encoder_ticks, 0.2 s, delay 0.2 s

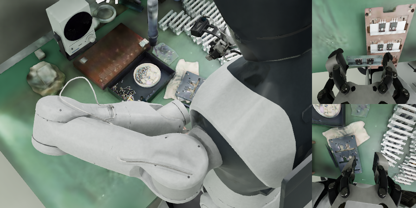R joints -87 -50 79 -132 -59 17 87, 344 -234 134, 42 10 -90, 30 -95 3, 44. L joints -6 -59 40 -133 -89 57 43, 225 123 88, 25 -1 -97, -6 -100 -1, 93. Camera -182 448 1266, 38 -31 -87, -63 -78 0
1057,1484,2942,548,1375,2240,3042,44,1977,1379,2507,529,1032,2698,2534,93

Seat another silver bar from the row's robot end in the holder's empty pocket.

1177,1652,2753,557,1507,2358,3046,43,1943,1237,2442,651,890,2700,2336,73
